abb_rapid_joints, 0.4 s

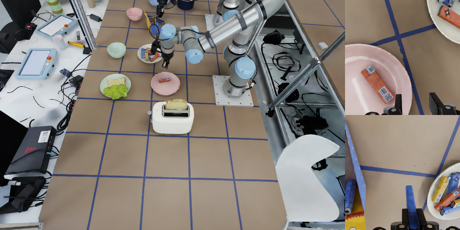R joints 93 -82 117 -142 -74 -187, 541 -133 163, 26 30 -92, -25 94 24, 12. L joints -78 -92 -123 -57 77 27, 458 270 119, 0 -23 -97, -26 -94 22, 38. Camera 456 1138 999, -4 -49 -87, -100 -1 5
T_ROB_R: MoveAbsJ [93.5,-82.2,117.1,-142.2,-73.6,-186.7], vmax, fine, tool0;
T_ROB_R: g_MoveTo 12.4;
T_ROB_L: MoveAbsJ [-78.2,-92.2,-122.7,-57.3,76.6,27.1], vmax, fine, tool0;
T_ROB_L: g_MoveTo 38.1;

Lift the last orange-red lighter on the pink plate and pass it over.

T_ROB_R: MoveAbsJ [92.1,-82.8,116.0,-139.5,-78.5,-192.0], vmax, fine, tool0;
T_ROB_R: g_MoveTo 0.3;
T_ROB_L: MoveAbsJ [-77.6,-90.6,-124.6,-55.9,82.1,14.0], vmax, fine, tool0;
